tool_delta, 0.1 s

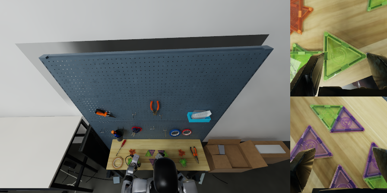R 76 1201 307, -53 65 54, 60 -17 78, 81. L -118 1191 260, 20 88 44, 93 -3 -35, 59. Camera 1237, -3 73 69, 100 4 0

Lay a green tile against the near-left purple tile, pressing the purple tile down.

R504499508500501500501 L508542505496500505494
